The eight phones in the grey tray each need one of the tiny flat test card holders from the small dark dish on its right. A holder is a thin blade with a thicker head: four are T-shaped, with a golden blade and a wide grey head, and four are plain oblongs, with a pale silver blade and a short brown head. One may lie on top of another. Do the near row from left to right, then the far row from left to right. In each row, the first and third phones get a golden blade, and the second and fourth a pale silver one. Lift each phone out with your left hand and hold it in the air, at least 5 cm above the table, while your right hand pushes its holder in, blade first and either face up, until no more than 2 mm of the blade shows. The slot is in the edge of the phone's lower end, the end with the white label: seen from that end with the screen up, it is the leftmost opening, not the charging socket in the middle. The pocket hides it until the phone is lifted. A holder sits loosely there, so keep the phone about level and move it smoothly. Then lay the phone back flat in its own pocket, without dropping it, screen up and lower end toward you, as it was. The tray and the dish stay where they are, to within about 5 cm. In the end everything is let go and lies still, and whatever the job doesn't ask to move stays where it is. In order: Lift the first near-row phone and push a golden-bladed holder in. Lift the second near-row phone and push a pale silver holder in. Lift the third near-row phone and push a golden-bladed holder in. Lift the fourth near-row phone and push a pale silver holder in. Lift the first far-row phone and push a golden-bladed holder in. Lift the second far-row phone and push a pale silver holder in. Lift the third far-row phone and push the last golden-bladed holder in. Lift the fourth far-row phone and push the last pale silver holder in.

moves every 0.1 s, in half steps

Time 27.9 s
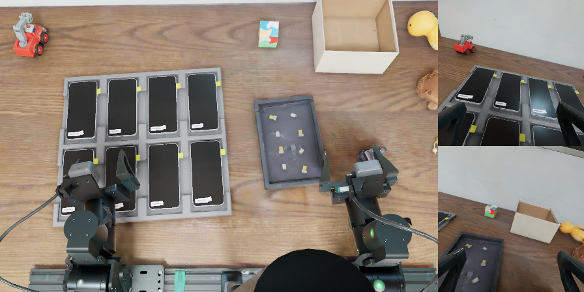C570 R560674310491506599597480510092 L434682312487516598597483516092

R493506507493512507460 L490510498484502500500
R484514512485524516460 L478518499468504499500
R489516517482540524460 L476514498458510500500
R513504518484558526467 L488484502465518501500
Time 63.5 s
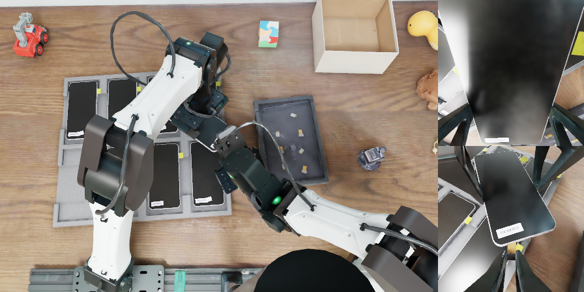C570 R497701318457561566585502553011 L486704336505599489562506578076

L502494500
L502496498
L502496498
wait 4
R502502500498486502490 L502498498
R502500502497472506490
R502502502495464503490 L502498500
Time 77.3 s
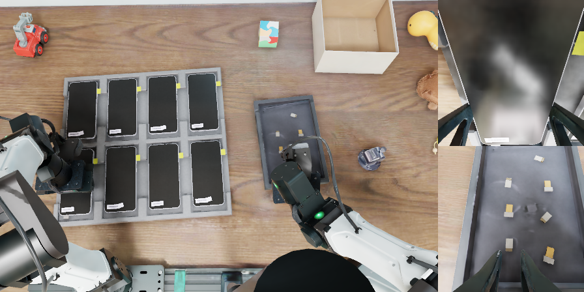C570 R536713312495574567600500508021 L408719301501600492600499506076

hold
hold
R497508506 L500500498502500500517
R495516509500498500500 L500500498502500500517
R497522510 L502480498500500500512
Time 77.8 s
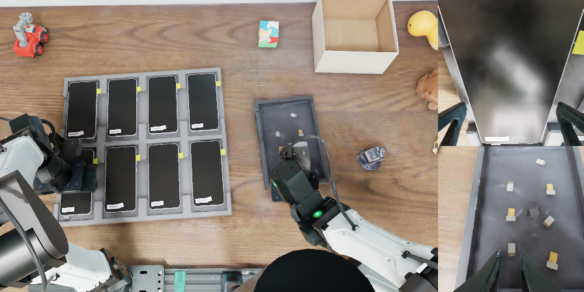C570 R535714313494573568600501508021 L408719301502600492600499506091

R499524506496496497500 L502460500
R500518500496494497500 L515436506
R499514496496494497500 L525416522507500505500
R499510494496494497500 L521422532511500508500
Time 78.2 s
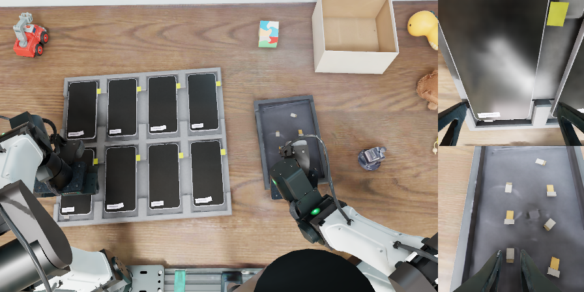C570 R535715314495572569600501507021 L412713298504599488600497505091

R499512494496494499500 L542448533509498507500
R499512494496494499500 L561470527507496505500
R497512491496494499500 L577480524503496505500
R497510493496496497500 L558482515504492503500
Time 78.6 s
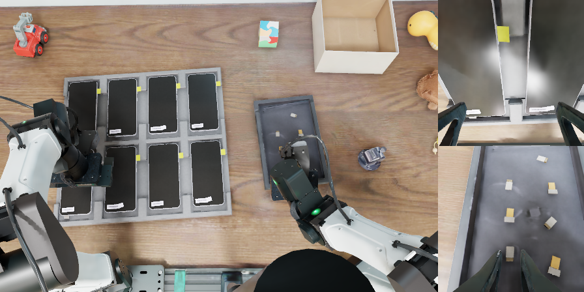C570 R535716314494573568600500509021 L422709303502599489600499502091

R497504495 L556494506502490502500
R498502498 L552498502500490502500
L555502500500494502500
L544502501500492502500
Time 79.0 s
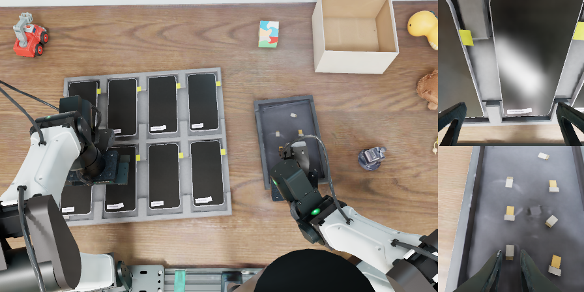C570 R535717314494574567600500509021 L430710303501599488600499503091

L536502499500494502500
L525500498502494502500
L516508498
L510512500
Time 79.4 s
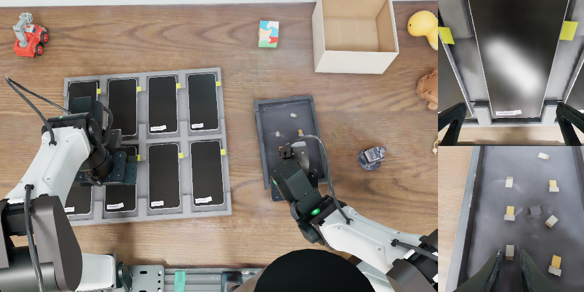C570 R535717314494574567600500509021 L433711303501599488600500505091

L508512499
L509514497
L509516497
L509518497
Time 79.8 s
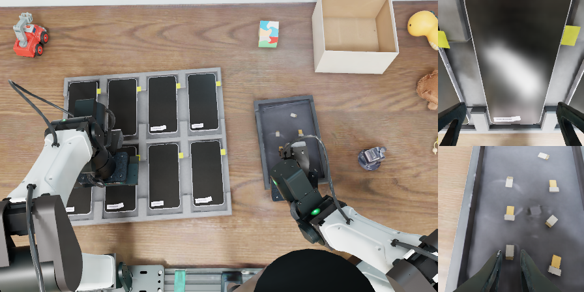C570 R535717313494574567600500509021 L434713303501599490600500505091

L507514495
L507508495
L507504497
L507504497
L507504497
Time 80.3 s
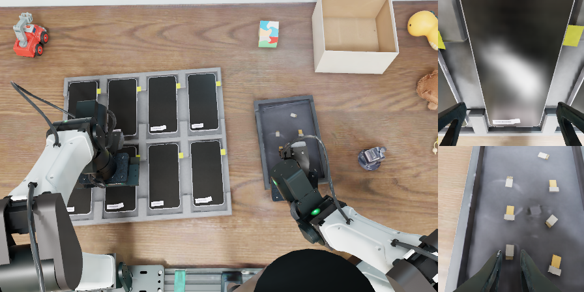C570 R535717313494574567600500509021 L434714303501599490600500506091

L507504497
L505504497
hold
hold
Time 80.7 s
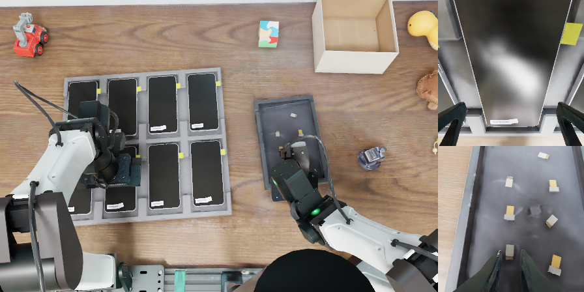C570 R535717313494574567600500509021 L435714303501599489600500506091

hold
hold
L500506500
L500510498
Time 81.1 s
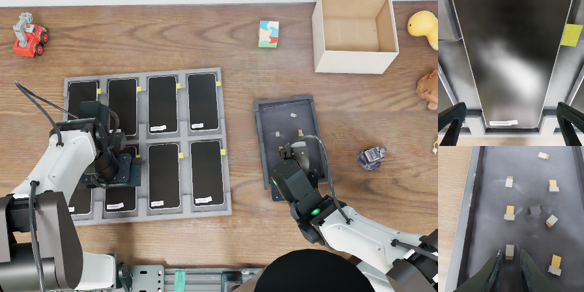C570 R535717313494574567600500509021 L435715303501599489600500506091

L501514496
L501514496
R498502500500504500500 L500514500
R498506498500506500500 L500514502
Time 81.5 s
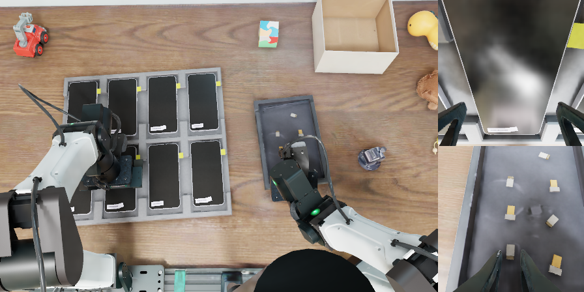C570 R535717313494574567600500509021 L435717303501599489600500506091

R501510496500506500500 L500512502498500500500
R502510498500506500500 L500512502
R502506498 L500508502
R504504501
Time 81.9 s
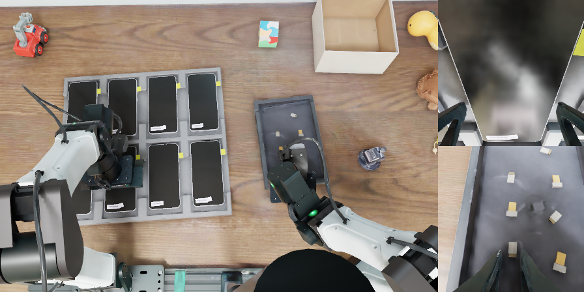C570 R535718313494574567600500508021 L435719303501599488600500506091

R504502501
R504502501
R504502501
R502502500
hold
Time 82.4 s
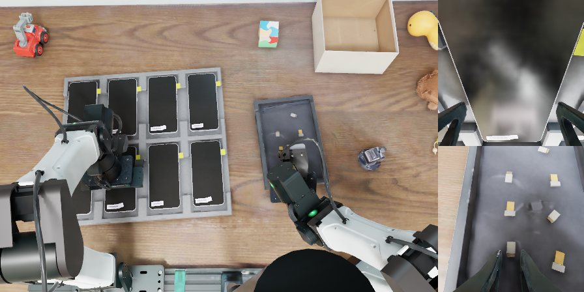C570 R535718313495574567600500507021 L435719303501599488600500506091

hold
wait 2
R500492500
R500482500
R497478504
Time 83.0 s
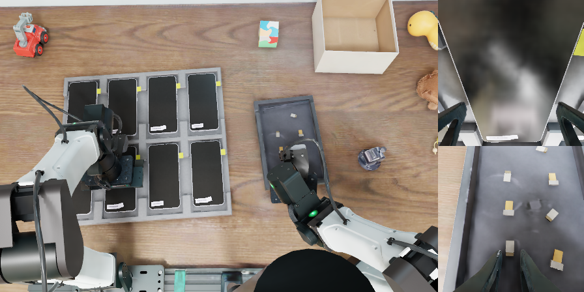C570 R536718312496574567600499506021 L435719303501599488600500506091

R494476511
R490480515
R490484515
R490488515
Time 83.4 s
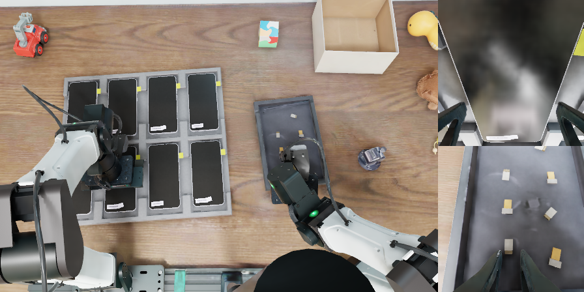C570 R536718312497575566600499506021 L435719303501599488600500506091

R490492515
R492492515
R492492511
R494490511
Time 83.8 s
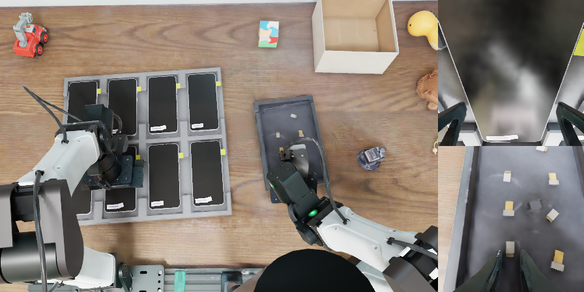C570 R536718312497575566600499506021 L435719303501599488600500506091

R494490511
R494490511
R493490509
R493490509
R493490509
R493490509
R493492507
R495494505
R498496502
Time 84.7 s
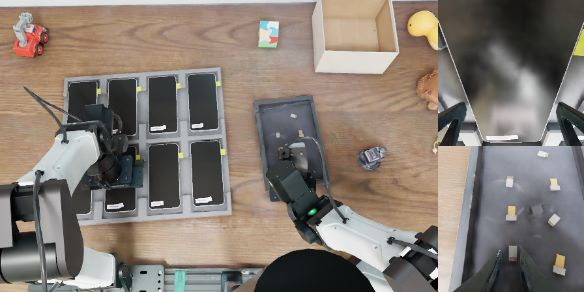C570 R535717313496574567600500507021 L435719303501599488600500506091

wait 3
R500504498
R503508496500498502500
R505510495
R510516489
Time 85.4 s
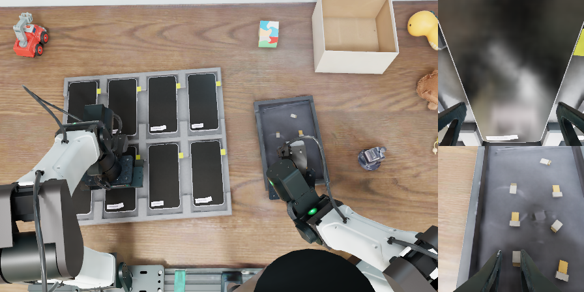C570 R534716314494572569600501508021 L435719303501599488600500506091

R512520486
R515520484494500497500
R515522482495500495500
R515522482495500495500
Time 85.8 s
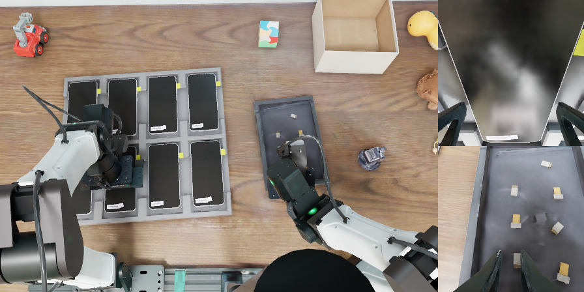C570 R534716315493572569600502508021 L435719303501599488600500506091

R515522482495500495500
R515520484495500495500
R510512489
R505506495
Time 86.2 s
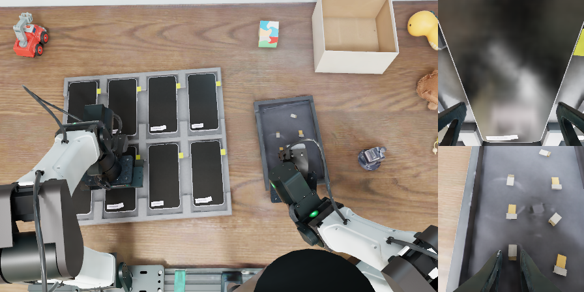C570 R535718313494573568600500508021 L435719303501599488600500506091

R502504498
hold
hold
hold
hold
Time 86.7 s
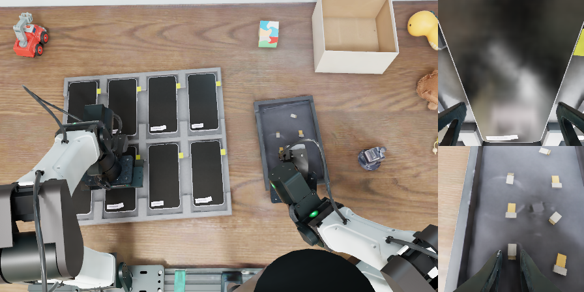C570 R535718313494574568600500508021 L435719303501599488600500506091

R502500500500500500480 L500500500500500500469
R502500500500500500480 L500500500500500500469
R502500498500500500495 L500500500500500500485
R500500500500500500494 L500500500500500500485
R500500500500500500494 L500500500500500500485
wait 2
R499482504 L500478500
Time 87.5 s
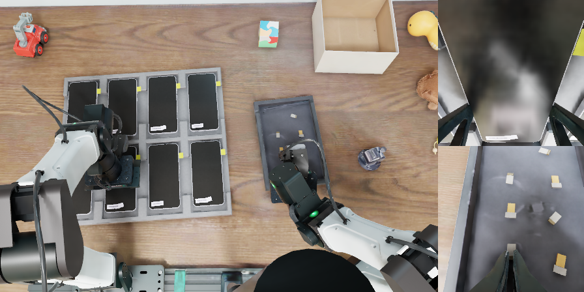C570 R535718313494574567600500508007 L435720303501599488600500506076

R498464510 L500458500
R479432519506488503494 L513428518502486500490
R453402531513476508494 L525400546508474501490
R422402535520470513494 L544410586518468503490
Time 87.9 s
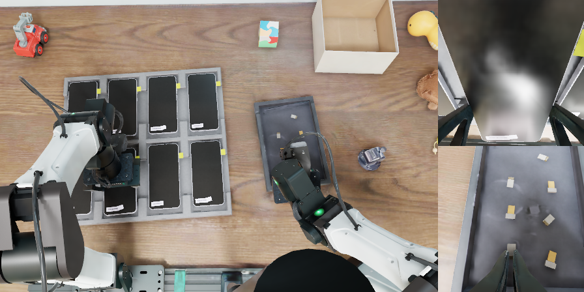C570 R535712312493575566599498513007 L437712303502598481599501512076

R407418526520466513494 L556434596520466503490
R403444512517466511494 L564456587514464500490
R424454511513476510494 L544476555506472499490
R422456510513476510494 L544478553504472499490
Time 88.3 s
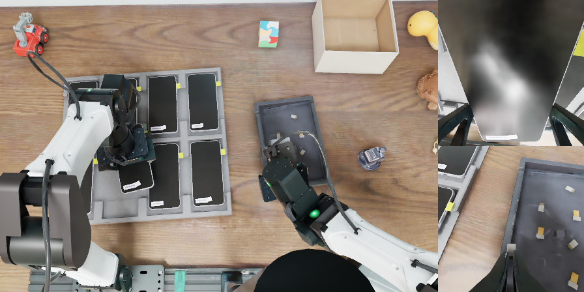C570 R526707313482570569597500526007 L445708313502599487597501524076

R414458507513474508494 L551474562504470501490
R400456503515468510494 L565470579506468499490
R422460506513478510494 L548474558508476499490
R426464511511478508494 L546474558506474499490
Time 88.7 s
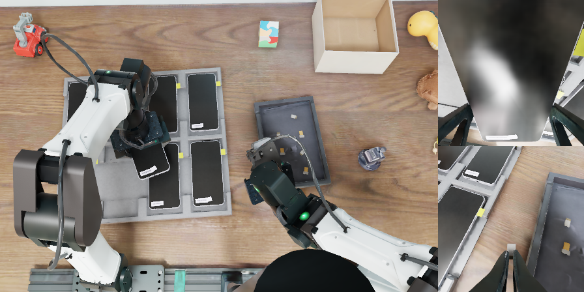C570 R516705312472567569593500538007 L453707321504599487593501535076

R417464516511476508494 L551472562506472499490
R402460519513470510494 L565472579506470499490
R423462515511476510494 L548474554506476499490
R435468514509480507494 L548474554506474499490
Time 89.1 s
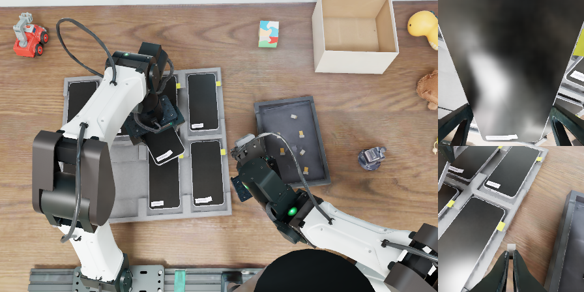C570 R507704314464563568588500547007 L460706330504599488589502546076

R439468517509482507494 L554472559506472499490
R434468520509482507494 L566472571506470499490
R445468516507486507494 L553476551506478499490
R452470513505488507494 L552478530506478499490
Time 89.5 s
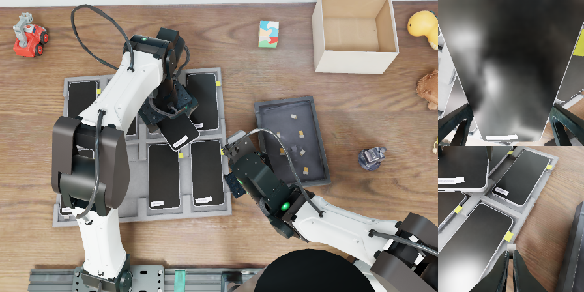C570 R502703317460562567586499552007 L468705338505599489582502558076

R456470511505492509494 L552476518504480499490
R457470514505492509494 L556476517504480499490
R460470512505494509494 L552478514504482499490
R460468512505494509494 L543478513504484499490
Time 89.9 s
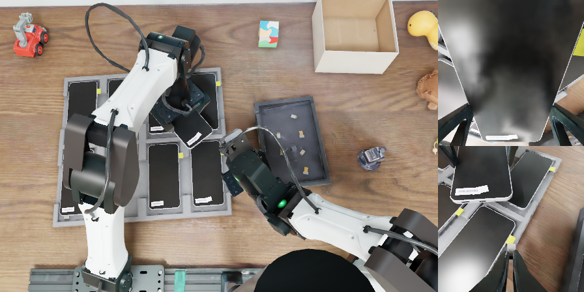C570 R501704318459562567585499553007 L476704339506599489577503564076

R462468510505494509494 L529478510504488499490
R464468509505494509494 L525478510506490499490
R467470507505494509494 L523480506506492499490
R469472505505494507494 L526480504506494499490
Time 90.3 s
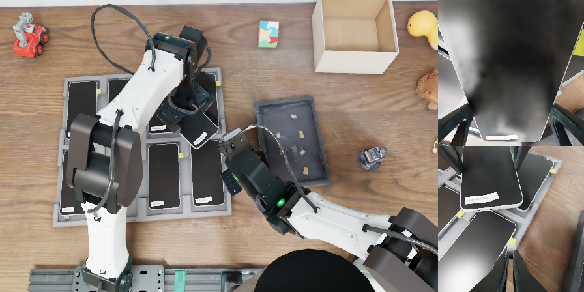C570 R500703318459562567585499553007 L478704338506599489573503568076

R469472505505494507494 L528480504506494499490
R475476504503496507494 L528480504507494497490
R486486502 L523480506507494497490
R494494501 L519480507507496497490
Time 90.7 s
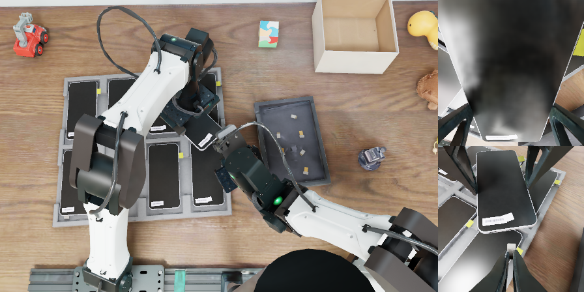C570 R497700319456559567584501555007 L481704337506599489572504570076

L513480508505498497490
L511480508
L513480510507500497490
L512480512507500497490
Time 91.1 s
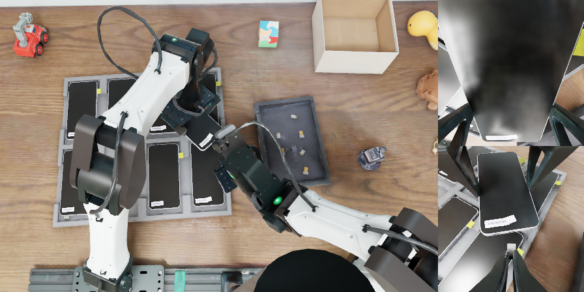C570 R496699319455559567584501555007 L481704337506599489571503571076

L510480512507500497490
L509482509506500499490
L503488505
L502492500
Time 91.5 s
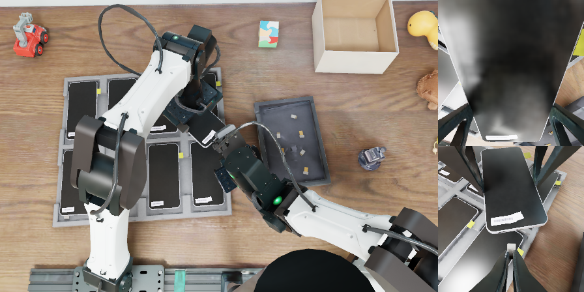C570 R496699319455559567584501555007 L483702339507599491571501571076

L500494500
L498494500
L498494500
L498494500
L498494500
L498494500
L500494500
L500494502
L500494502
L500496502
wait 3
R498502502
R495504505500502502494
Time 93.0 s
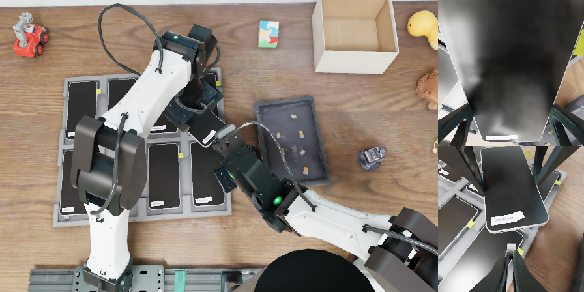C570 R496700319455560567584501555007 L483702339507599491571501571076

R493504507
R493504507500504502494
R495498505
R495496503
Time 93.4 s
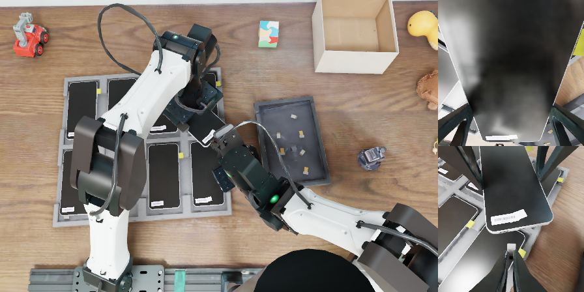C570 R495701319456561566584502554007 L483702339507599492571501571076

R499496504
R499496504
R499496506
R501498504
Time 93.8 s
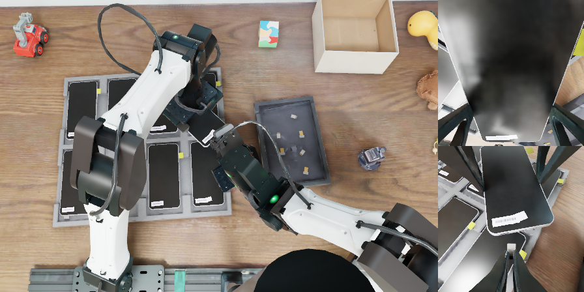C570 R495701319455560566584503554007 L483702339507599492571501571076

hold
hold
hold
hold
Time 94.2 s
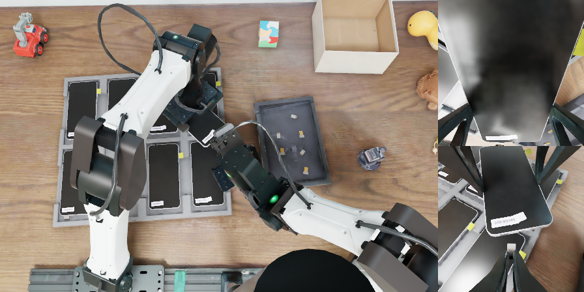C570 R495700320456559567584502554007 L483702339507599492571501571076

hold
hold
L505502497
L509504493
L511504494498502500490
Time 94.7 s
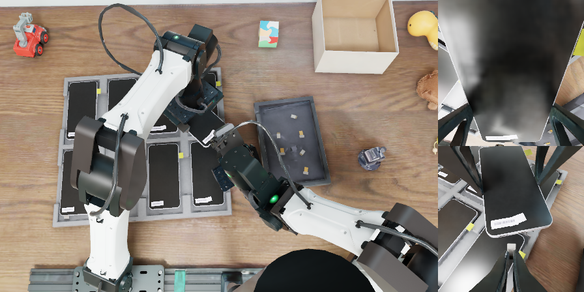C570 R495700320456559567585502553007 L483702338507599492571501571076

L511506492
L511506492
L511506492498502500490
L511506492498504500490
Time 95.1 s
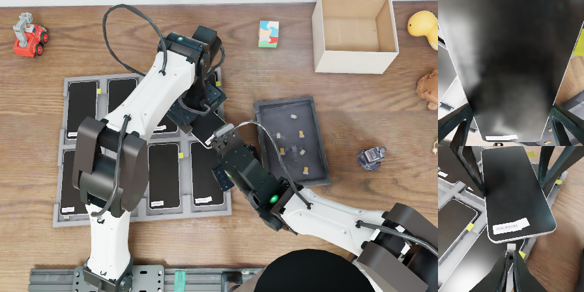C570 R495700320456559567585502553007 L485702338507599492572501570076

L509506493
L505506495
L503506496
L505506495
L505506497
L503506496
L503506496
L503506496
L503506494
L503506494
L503506494
L501506494
L501506496
L501504496
L501506496
L501508496
L501510496496500501490
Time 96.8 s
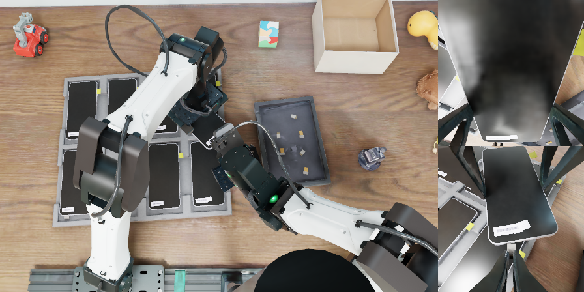C570 R495701320456560567585502553007 L485702338507599492572501569076

L499510494
L501512496
L501512496496498501490
L501512496
L501514496
L501514496496498501490
L501514496496498501490
L501512496
L501512496
L501512496
L501512496
L501510496
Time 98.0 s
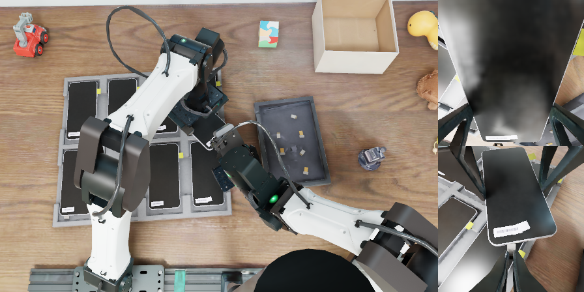C570 R495701320456560567585502553007 L485703337506599491572502570076

L500506498
R498496502
R498496502
R498496502
R498496502
R498496500
R498496500 L498500502498492502490
R498496500 L495498503498484502490
R498496500 L493496505500476502490
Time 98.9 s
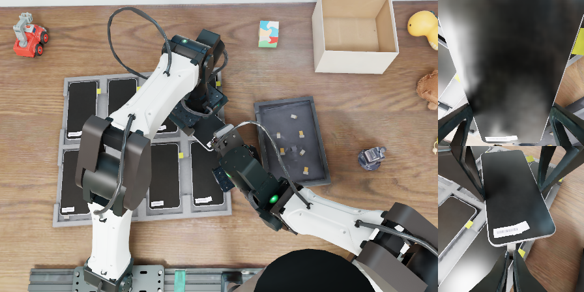C570 R496701319457560567585502553007 L485704337506599490570503572076

R498496502 L493494507500470502490
R496496499 L491494509500468502490
R494496499 L491494509500466502490
R494496499 L495494509502474500490
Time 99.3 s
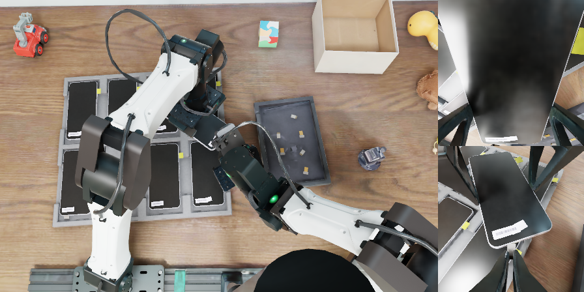C570 R496701320458560568586500552007 L485704336505599489561506579076

R492496497 L499494508502482500490
R492498497 L503494507502496498490
R492498497 L505494505504506499490
R492498497 L505494507505506497490
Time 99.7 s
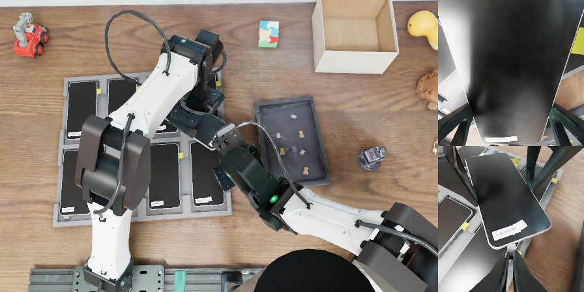C570 R496701320458560568586500552007 L485704336505599489559506580076

R492498497 L505494505504506499490
R494498497 L505494505
R496498497 L505494505
R496498497 L505494505
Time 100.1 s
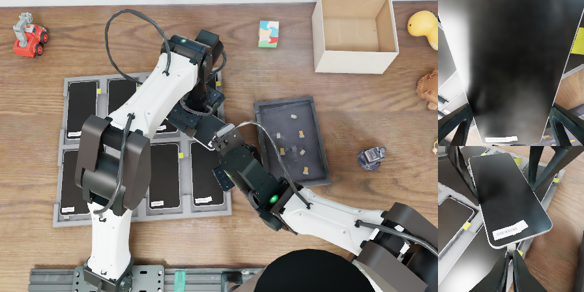C570 R496701320458560568585501552007 L484704336505599489561506579076

R496498497 L505494505
R496498497 L505494505
L505494505
L506494503
L506494503
L506494503
L506494503
L506494503
L501494504500492498490
L499496506500484498490
L497496508500476498490
